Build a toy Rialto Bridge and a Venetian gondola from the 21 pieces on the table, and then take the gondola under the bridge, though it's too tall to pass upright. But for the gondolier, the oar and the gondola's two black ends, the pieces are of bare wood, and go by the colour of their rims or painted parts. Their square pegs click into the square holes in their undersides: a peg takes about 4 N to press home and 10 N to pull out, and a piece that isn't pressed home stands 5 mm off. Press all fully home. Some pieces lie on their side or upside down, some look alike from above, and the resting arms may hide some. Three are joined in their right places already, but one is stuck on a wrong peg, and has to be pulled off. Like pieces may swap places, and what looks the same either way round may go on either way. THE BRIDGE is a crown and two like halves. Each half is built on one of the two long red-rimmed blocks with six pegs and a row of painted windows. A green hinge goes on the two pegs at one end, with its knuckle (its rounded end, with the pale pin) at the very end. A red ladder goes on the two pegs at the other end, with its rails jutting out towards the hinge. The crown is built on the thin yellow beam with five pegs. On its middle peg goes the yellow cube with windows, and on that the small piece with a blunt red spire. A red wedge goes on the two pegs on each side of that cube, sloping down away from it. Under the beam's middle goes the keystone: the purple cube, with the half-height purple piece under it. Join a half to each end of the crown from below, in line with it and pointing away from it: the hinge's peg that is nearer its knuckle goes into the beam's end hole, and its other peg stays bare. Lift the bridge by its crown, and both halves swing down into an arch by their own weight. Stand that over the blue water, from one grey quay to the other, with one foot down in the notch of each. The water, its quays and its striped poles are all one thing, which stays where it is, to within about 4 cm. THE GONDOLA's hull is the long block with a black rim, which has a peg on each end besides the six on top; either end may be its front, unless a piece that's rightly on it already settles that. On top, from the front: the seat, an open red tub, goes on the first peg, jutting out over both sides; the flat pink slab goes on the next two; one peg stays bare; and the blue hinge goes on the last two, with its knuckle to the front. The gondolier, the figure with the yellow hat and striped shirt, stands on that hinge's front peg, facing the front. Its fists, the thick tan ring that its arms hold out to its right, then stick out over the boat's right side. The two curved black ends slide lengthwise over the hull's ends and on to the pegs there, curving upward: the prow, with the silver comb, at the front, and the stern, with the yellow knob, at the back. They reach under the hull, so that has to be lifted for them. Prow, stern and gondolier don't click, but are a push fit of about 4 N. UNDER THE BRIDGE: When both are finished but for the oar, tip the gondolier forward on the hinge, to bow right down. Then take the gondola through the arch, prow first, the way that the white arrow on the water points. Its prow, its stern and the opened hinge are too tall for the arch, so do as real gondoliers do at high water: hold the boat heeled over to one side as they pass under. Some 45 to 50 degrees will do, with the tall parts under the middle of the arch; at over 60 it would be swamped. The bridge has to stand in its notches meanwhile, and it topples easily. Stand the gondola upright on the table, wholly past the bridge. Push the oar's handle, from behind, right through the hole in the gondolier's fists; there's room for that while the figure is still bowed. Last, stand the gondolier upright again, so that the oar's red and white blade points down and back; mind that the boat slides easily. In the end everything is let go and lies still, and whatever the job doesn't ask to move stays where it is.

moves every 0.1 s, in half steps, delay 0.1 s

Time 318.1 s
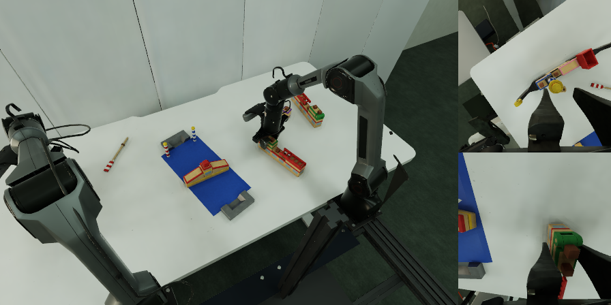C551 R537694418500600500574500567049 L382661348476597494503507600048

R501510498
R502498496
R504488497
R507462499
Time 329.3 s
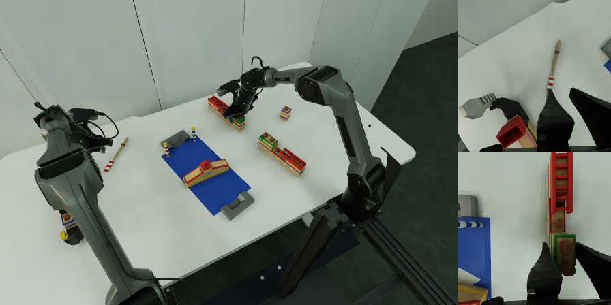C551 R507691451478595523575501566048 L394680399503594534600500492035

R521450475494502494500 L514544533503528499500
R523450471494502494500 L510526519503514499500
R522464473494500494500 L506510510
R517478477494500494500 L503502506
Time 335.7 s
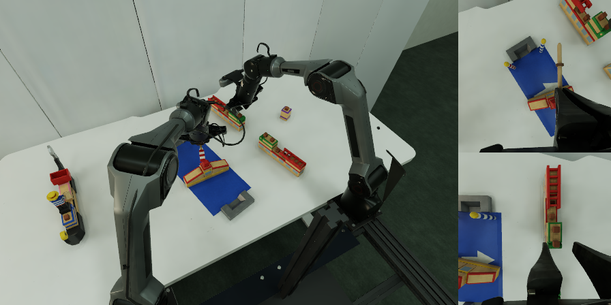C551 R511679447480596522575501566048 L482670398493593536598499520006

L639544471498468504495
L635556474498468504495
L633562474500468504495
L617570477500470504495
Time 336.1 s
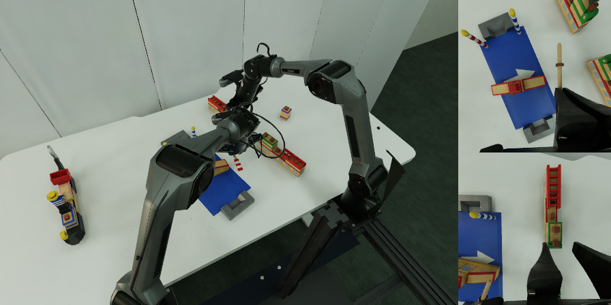C551 R511679447480596522575501566048 L508678394488594533594499535006

L605576480500474504495
L572570485500480504495
L549564490500484504495
L518542496502488505495
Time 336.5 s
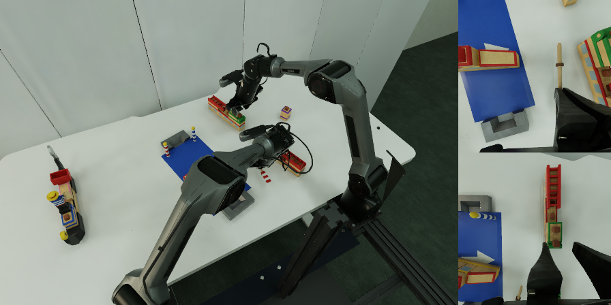C551 R511679447480596522575501566048 L527691391485594532589499545006

L500524500502492505495
L490508501502494505495
L489500503503496504495
L489496503
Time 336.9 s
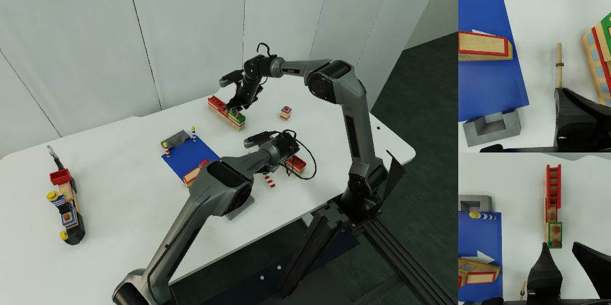C551 R511679447480596522575500566048 L530696390484594531588499548006

L489496503
L487498502
L487498502
L489498503
L487498502
L487498502
L487498502
L487498502
L487498502
L487498502
L487498502
L490498501
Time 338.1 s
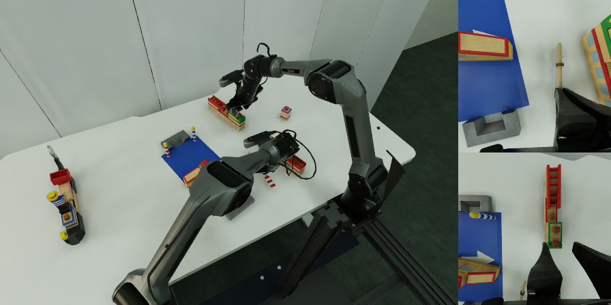C551 R511679447480596522575500566048 L530696391483593531587499549006

L491498500
L492500498
L492500498
L494498499
L494498499
L494498499
L494498499
L494498499
L494498499
L494498499
L493502501500498504495
L493506501
L492514502501498507495
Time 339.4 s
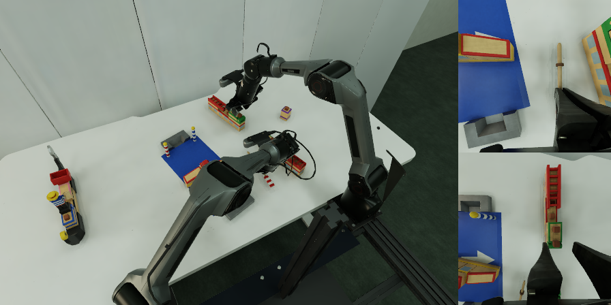C551 R511679447480596522575500566048 L529696391482593532587500549006

L494522503501498507495
L496524503501498507495
L496522503502498505495
L497514501
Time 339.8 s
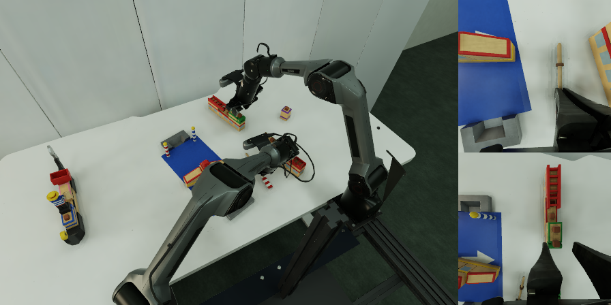C551 R511679447480596522575500566048 L528699391479592532587503550006

L499508502
L502504501500500500521
L502504501500500500521
L502504501500500500514
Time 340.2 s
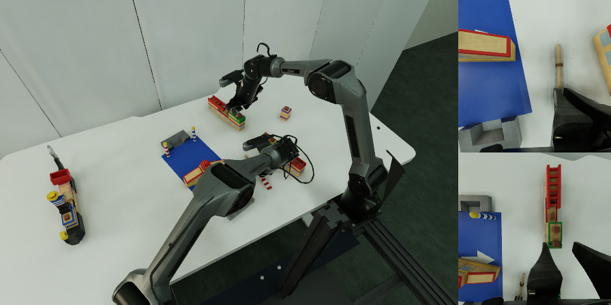C551 R511679447480596522575500566048 L527701391477592532586504550018

hold
hold
hold
L504490497
L506480494
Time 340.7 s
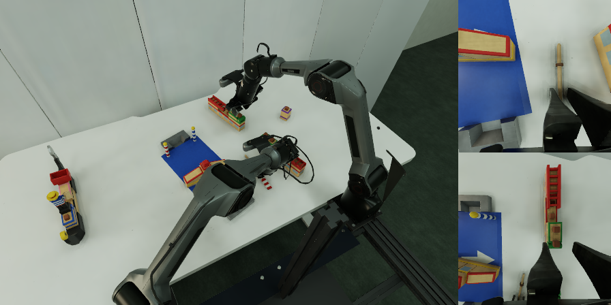C551 R511679447480596522575500566048 L528701391477592532586504550025

L502460483
L499440477
L469428469501492498500
L442428464499486497500
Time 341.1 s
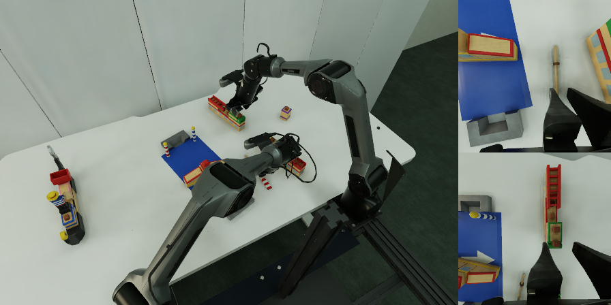C551 R511679447480596522575500566048 L528695389478592533587503550025

L400436461498480495500
L372444467500476491500
R493498487501492503500 L351450473502472488500
R488498475501484503500 L345454475504470489500
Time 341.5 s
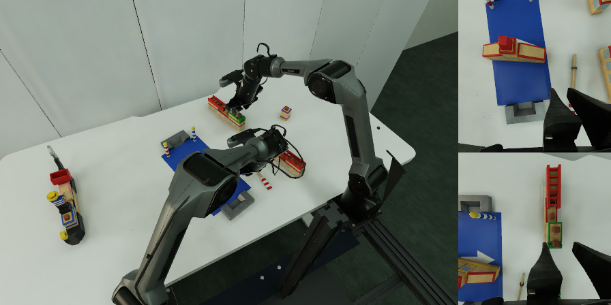C551 R511679447480596521575500566048 L512684382476593529581502558025

R474492447502464508508 L345454475504472489500
R460482423504446514508 L346454473504472489500
R443476396505426516505 L345454470504472489500
R435474378506416519500 L346454468501474489500
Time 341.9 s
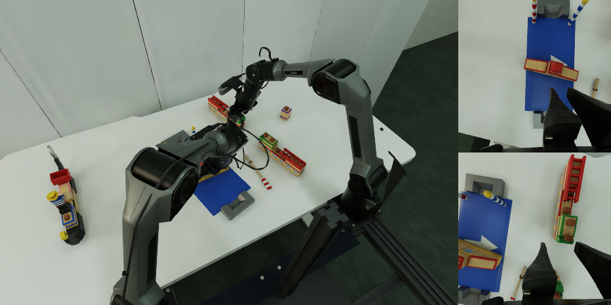C551 R509680438475595516560502580056 L486676378477593527570497572025

R431474367506408522500 L347454467501474489500
R432472365506406522500 L348456465501474489500
R432472365506406522500 L348456465501476489500
R435472364506408522500 L348456465501476489500
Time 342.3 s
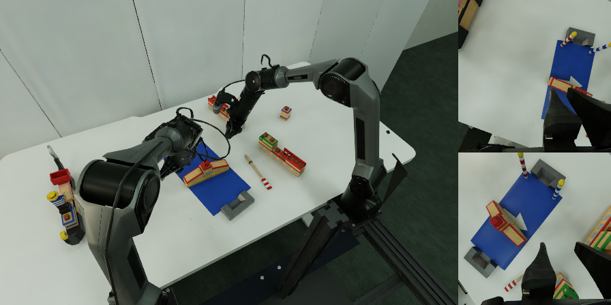C551 R499678417461592500513505599056 L460668374477594525557492582025

R443478371503414520500 L351456464501476489500
R450484379502422517500 L352456462501476489500
R460494405500440512500 L365460463501478489500
R469504428500456509500 L380460469501480489500
